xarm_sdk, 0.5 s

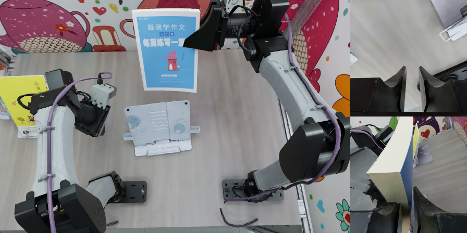R 351 -2 356, 3 100 0, 90 -3 -44, 14. L 190 274 127, 20 -21 -96, -48 -87 9, 20. Camera -23 28 810, 35 0 -94, -2 -100 -1
right.set_servo_cartesian([350.9, -1.6, 355.9, -89.9, -64.0, -1.7])
right.set_gripper_position(136)
left.set_servo_cartesian([189.8, 273.6, 126.5, 174.9, -16.0, -27.3])
left.set_gripper_position(192)

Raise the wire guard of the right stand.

right.set_servo_cartesian([350.8, -1.6, 356.2, -89.9, -64.1, -1.7])
right.set_gripper_position(0)
left.set_servo_cartesian([198.3, 270.1, 132.1, 174.7, -19.4, -27.9])
left.set_gripper_position(194)
